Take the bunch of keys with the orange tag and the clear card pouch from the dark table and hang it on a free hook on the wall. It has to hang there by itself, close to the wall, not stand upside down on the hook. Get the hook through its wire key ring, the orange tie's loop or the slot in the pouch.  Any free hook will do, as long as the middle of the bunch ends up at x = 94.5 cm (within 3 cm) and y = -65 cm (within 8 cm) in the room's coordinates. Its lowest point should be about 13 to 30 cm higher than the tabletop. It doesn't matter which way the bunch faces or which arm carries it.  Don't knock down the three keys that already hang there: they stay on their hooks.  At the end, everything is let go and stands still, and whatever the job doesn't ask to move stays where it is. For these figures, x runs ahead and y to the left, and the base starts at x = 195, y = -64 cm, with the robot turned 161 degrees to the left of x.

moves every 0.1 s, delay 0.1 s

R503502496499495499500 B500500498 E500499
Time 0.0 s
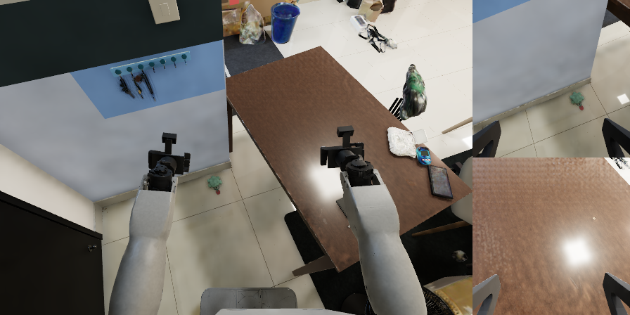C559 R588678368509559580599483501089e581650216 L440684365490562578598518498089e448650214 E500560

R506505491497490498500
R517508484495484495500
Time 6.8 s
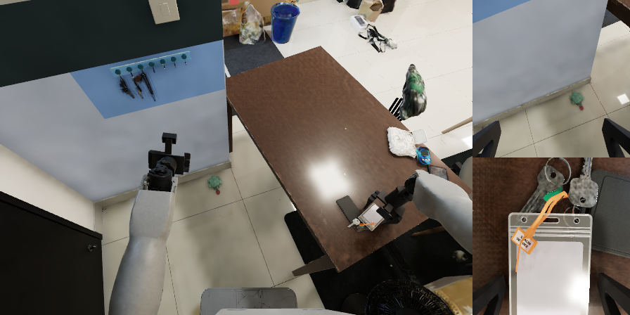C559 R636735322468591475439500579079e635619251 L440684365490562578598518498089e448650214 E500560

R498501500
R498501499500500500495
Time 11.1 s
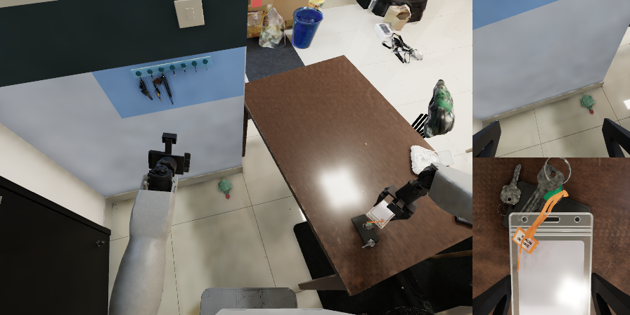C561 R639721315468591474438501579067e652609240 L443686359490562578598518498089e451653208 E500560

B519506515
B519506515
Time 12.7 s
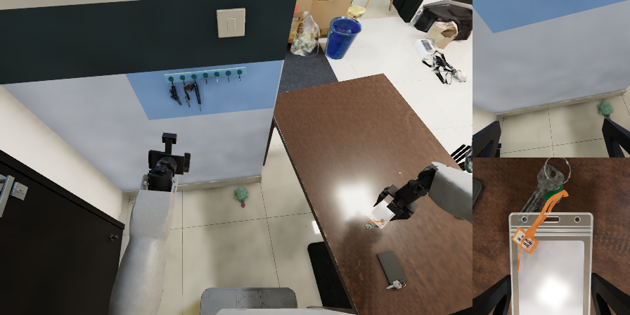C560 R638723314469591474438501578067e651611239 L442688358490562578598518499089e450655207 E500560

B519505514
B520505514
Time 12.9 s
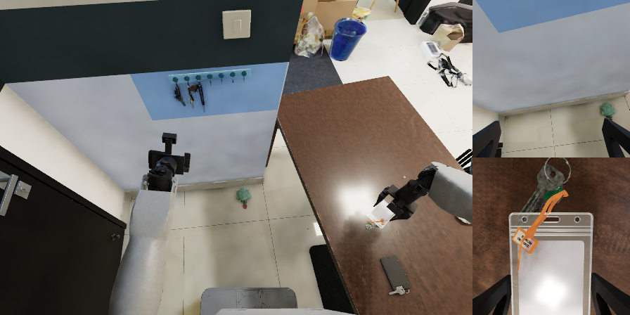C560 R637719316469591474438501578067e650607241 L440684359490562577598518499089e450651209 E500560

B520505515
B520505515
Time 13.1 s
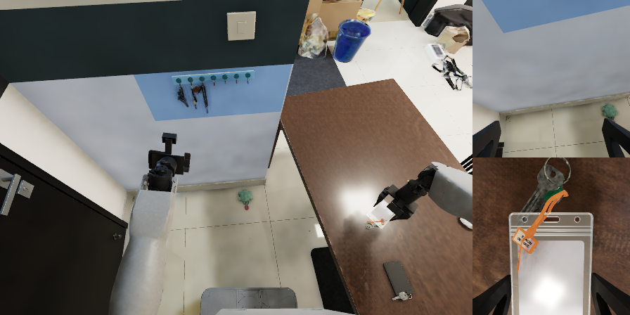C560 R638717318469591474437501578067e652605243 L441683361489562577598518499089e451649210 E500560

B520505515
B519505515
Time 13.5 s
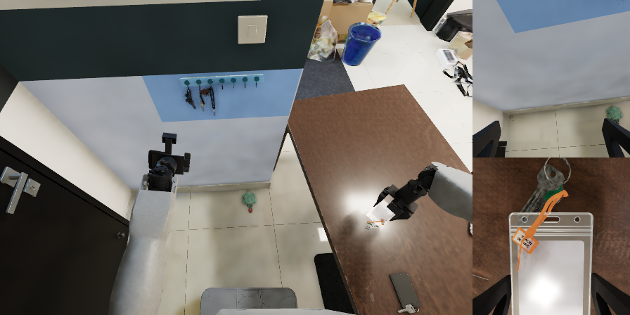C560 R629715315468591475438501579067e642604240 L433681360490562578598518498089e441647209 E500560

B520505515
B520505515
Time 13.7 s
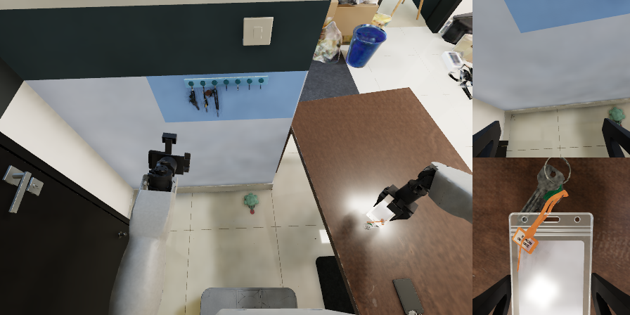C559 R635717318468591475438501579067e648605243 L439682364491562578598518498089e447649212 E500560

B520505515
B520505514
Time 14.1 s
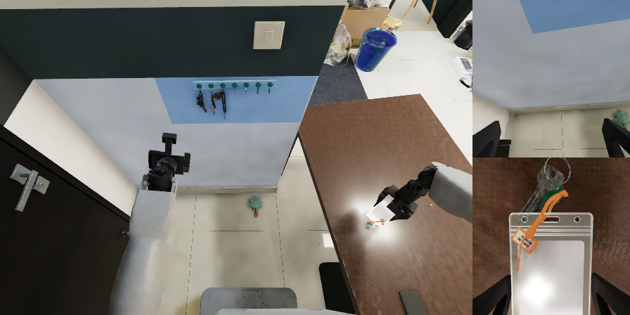C560 R635718316468591474438501579067e648606241 L439684361490562578598518498089e447650210 E500560

B519505515
B519505515
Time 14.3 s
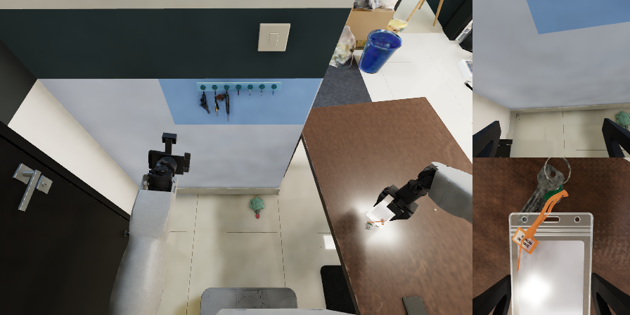C560 R636713317468591474438501579067e650601242 L440679361490562578598518498089e449645210 E500560

B520505515
B520505515
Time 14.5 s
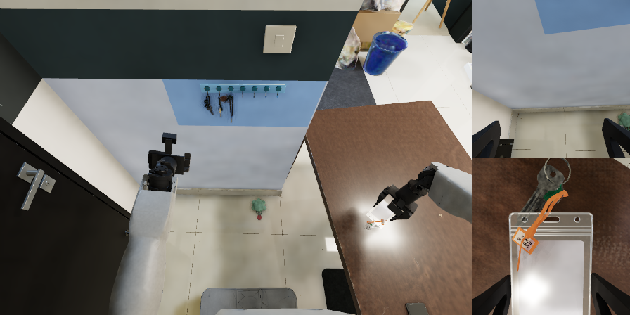C560 R634718316469591474438501578067e648606241 L438683360490562578598518499089e447650209 E500560

B520505515
B520505515
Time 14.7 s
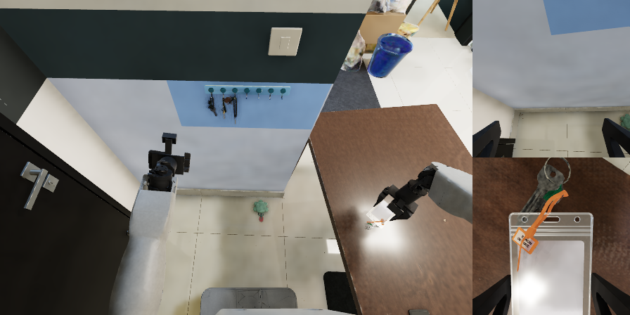C559 R638717316468591475439501579067e651606241 L443683362491562578598518498089e450649211 E500560

B520505515
B520505514
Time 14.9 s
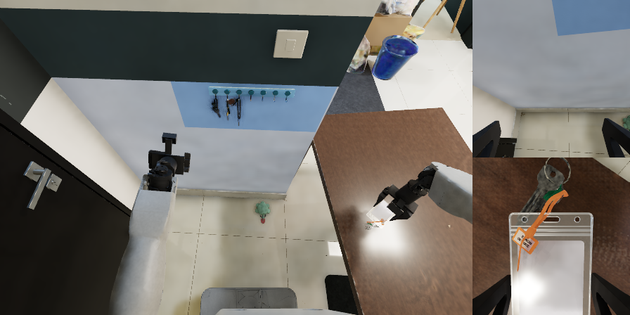C560 R637719320469591474438501578067e651607245 L441684363490562578598518499089e450651212 E500560

B520505514
B520505515
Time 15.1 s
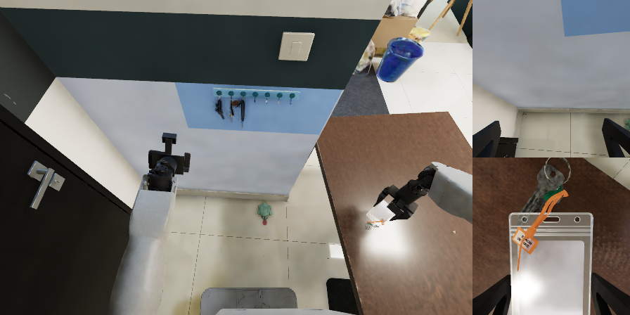C560 R634720315468591474438501579067e647608241 L438685360490562578598518498089e447652209 E500560

B519505515
B519505515
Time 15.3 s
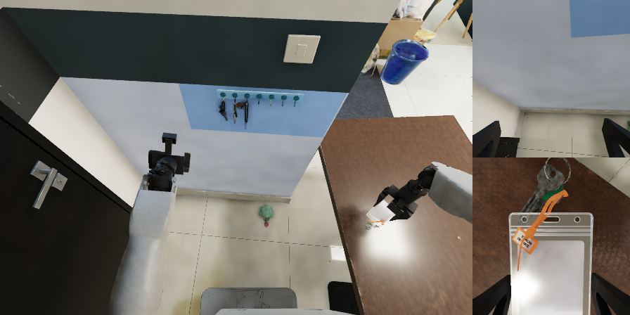C560 R634720318469591474438501578067e648608243 L438685361490562577598518499089e447652210 E500560

B515503510
B510502506
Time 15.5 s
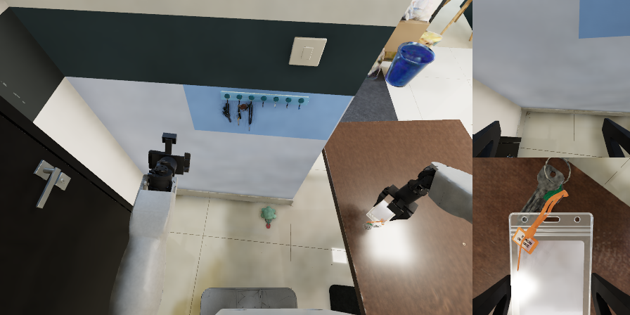C560 R637719319468591474438501578067e650607244 L441684364490562578598518498089e449651212 E500560

B506501502
hold
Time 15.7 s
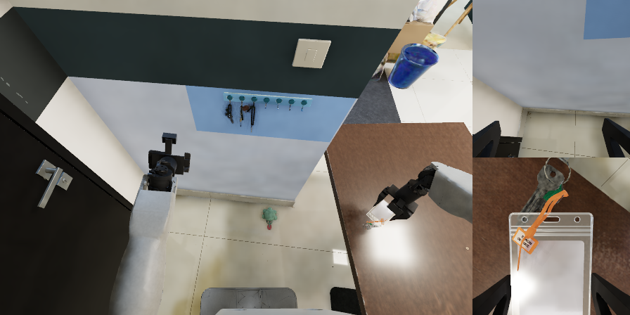C560 R638719316468591475438501579067e651607241 L442685361490562578598518498089e450651210 E500560

hold
hold
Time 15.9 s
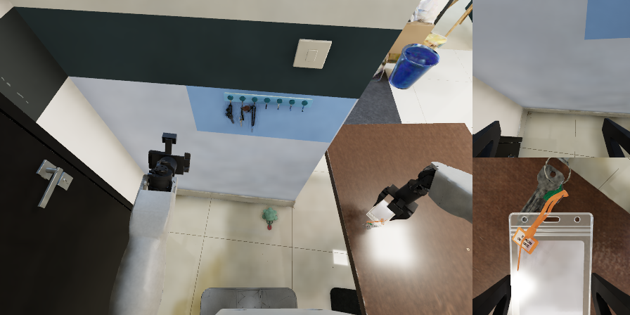C560 R638719316468591475438501579067e651607241 L442685361490562578598518498089e450651210 E500560

hold
R493496504502504503500
R486492508503508506500
R475485516506513510500
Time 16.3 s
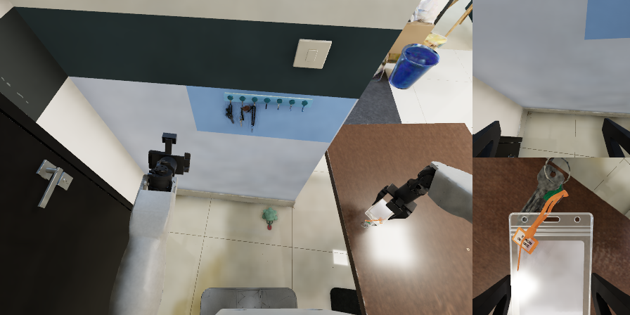C560 R635718318465591477441497581067e651607241 L442685361490562578598518498089e450651210 E500560

R471482518508517511500
R464480518509521514500
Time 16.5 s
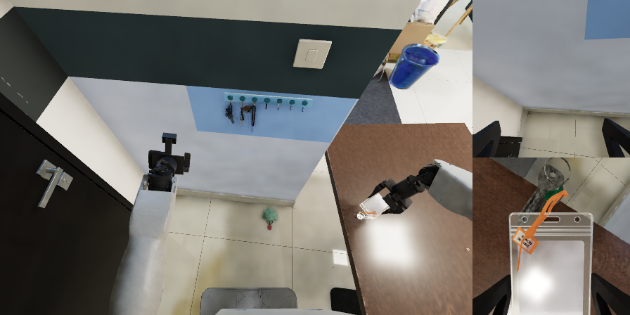C560 R629714323456589487451488587067e652606239 L442685361490562578598518498089e450651210 E500560

R461480517509522515500
R459480517509522515500
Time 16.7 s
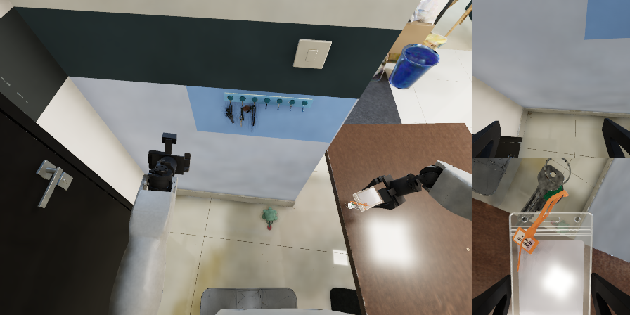C560 R619708330443582506473474593067e654606235 L442685361490562578598518498089e450651210 E500560

R458479518509522516500
R457479518509522516500
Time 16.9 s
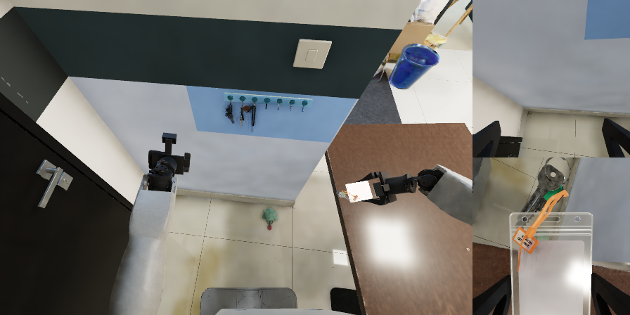C560 R610703335436573522492465593067e655606231 L442685361490562578598518498089e450651210 E500560

R457480518509523516500
R455480518509522516500
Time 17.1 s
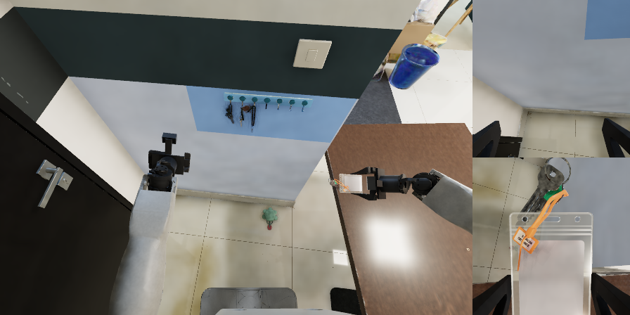C560 R605699339434566535508460591067e655607228 L442685361490562578598518498089e450651210 E500560

R454480518509522516500
R450481519510522517500
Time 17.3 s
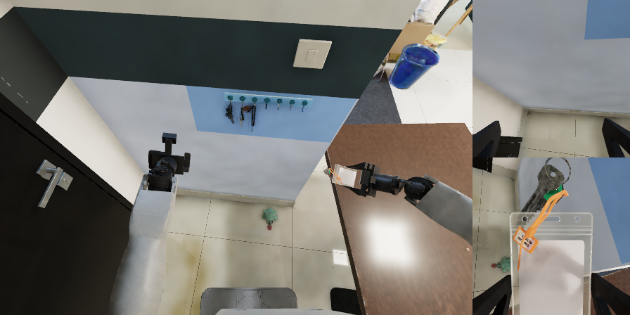C560 R597694344435556551528455585067e654609225 L442685361490562578598518498089e450651210 E500560

R448482519510522518500
R448484520509522518500
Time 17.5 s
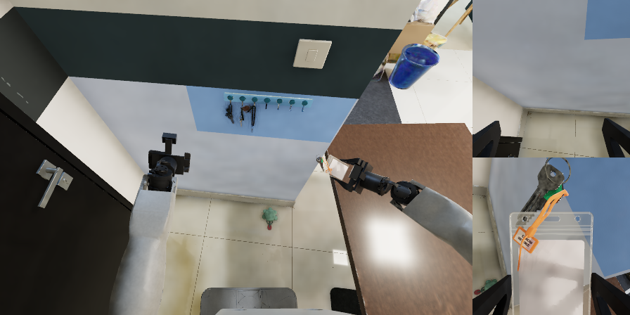C560 R586688350441540570551452571067e649615222 L442685361490562578598518498089e450651210 E500560

R450485520509521517500
R465491512506513511500
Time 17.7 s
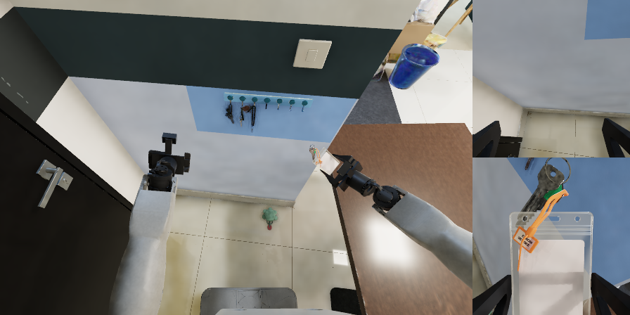C560 R577685355449529581567455559067e642622220 L442685361490562578598518498089e450651210 E500560

R468492511505511510500e467528494
R481492512504510507500
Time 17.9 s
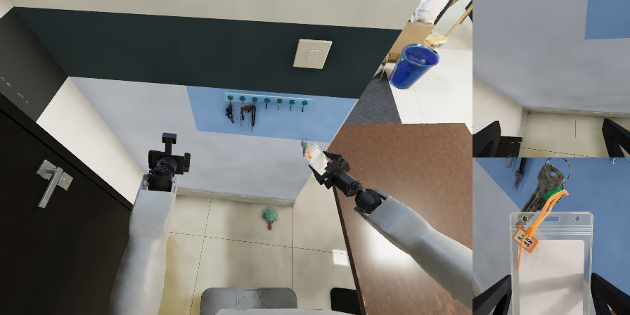C560 R571684356452523584573458553067e637628219 L442685361490562578598518498089e450651210 E500560

R477490517506514510500
R472495510505510509500
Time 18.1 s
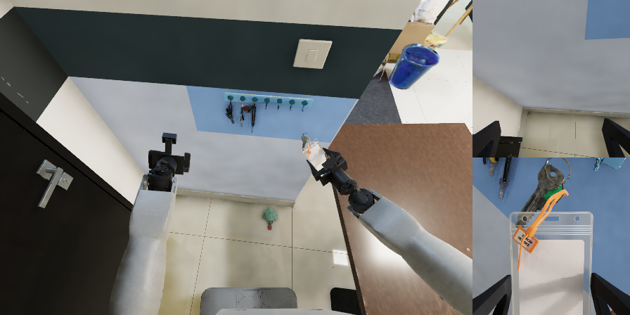C560 R569682360460517590581460544067e631632219 L442685361490562578598518498089e450651210 E500560

R468493513505511510500
R475493513505511508500
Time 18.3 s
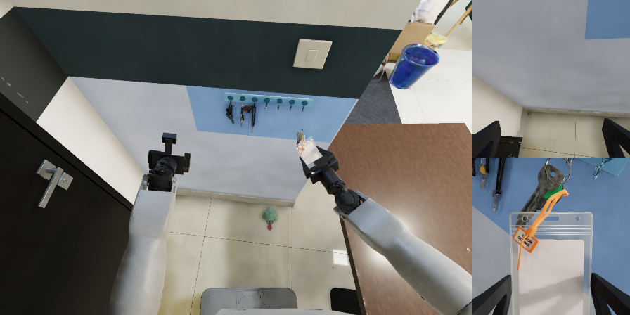C560 R564682361464513592585464538067e626635219 L442685361490562578598518498089e450651210 E500560

R475492516506513509500
R475492514505511508500
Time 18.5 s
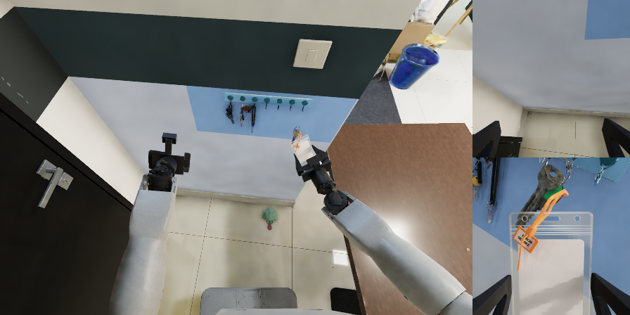C560 R560681363472509596590467529067e619639219 L442685361490562578598518498089e450651210 E500560

R471489516506512509500
R479491513505509507500
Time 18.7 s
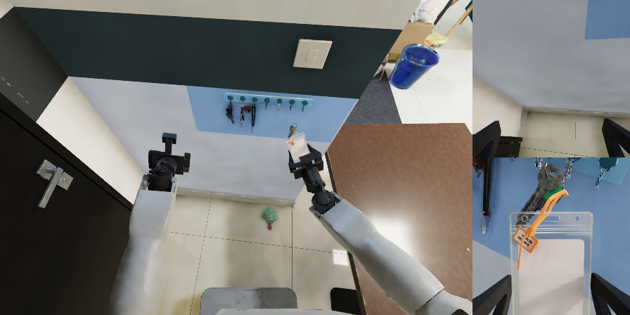C560 R555680366480504598594471520067e611643220 L442685361490562578598518498089e450651210 E500560

R477492514505509508500
R482493511504507506500
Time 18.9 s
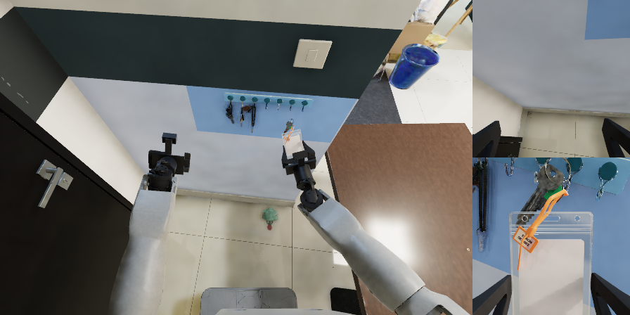C560 R551678368487500599596476513067e604645222 L442685361490562578598518498089e450651210 E500560

R483494512504509506500e463509507
R479492513505510507500e458509509
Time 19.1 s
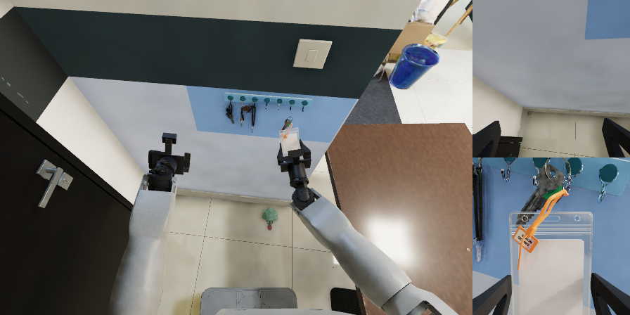C560 R548678370493497600598479506067e598647223 L442685361490562578598518498089e450651210 E500560

R479493511504508507500
R479493508503504505500
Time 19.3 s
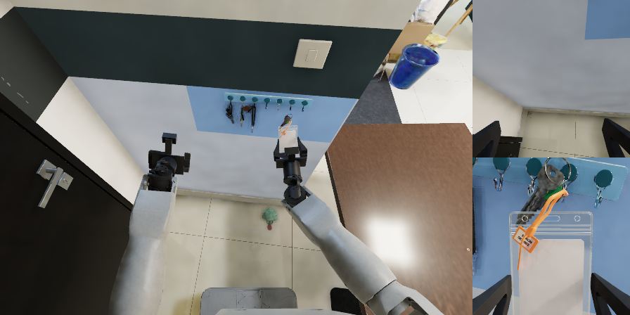C560 R545677373501494600599484498067e591649224 L442685361490562578598518498089e450651210 E500560

R491495504502502502500
R500499503
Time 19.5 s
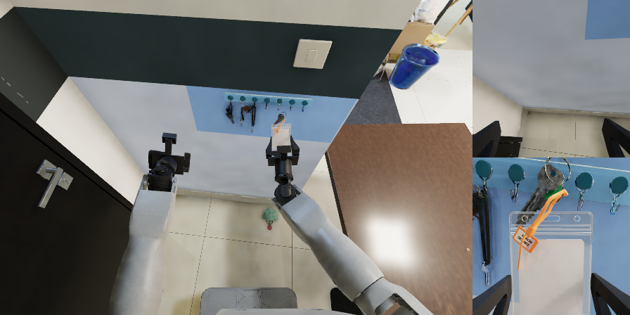C560 R540675374503492600599487496067e586649226 L442685361490562578598518498089e450651210 E500560

R503500501
R503499501
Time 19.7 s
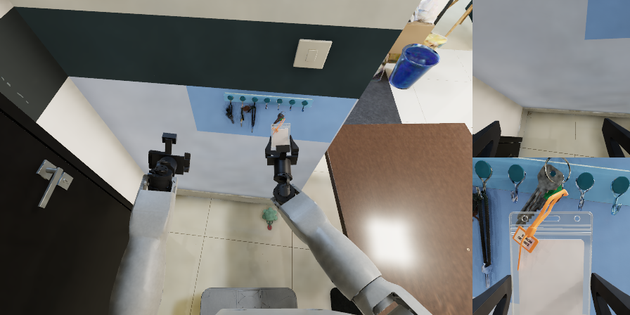C560 R540676374503492600599487496067e585649226 L442685361490562578598518498089e450651210 E500560

R502498501
R502499501
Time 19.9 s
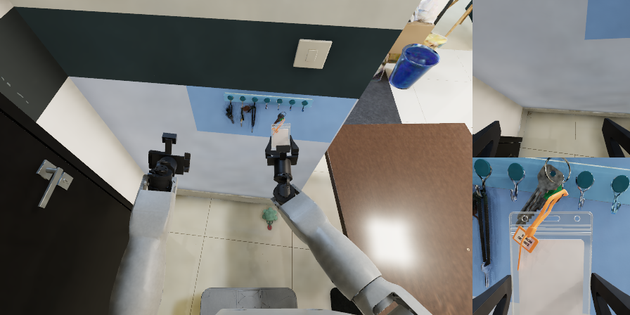C560 R541676374503492600599487496067e585649226 L442685361490562578598518498089e450651210 E500560

R502499501
hold
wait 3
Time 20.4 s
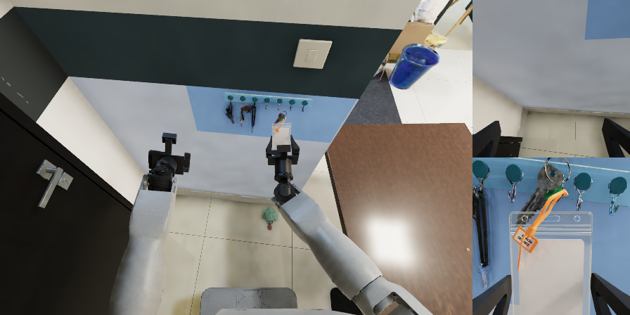C560 R541675374503492600599487496067e585649226 L442685361490562578598518498089e450651210 E500560

hold
R495504501494501501500
R492508502490502502500
R492505501492502503500
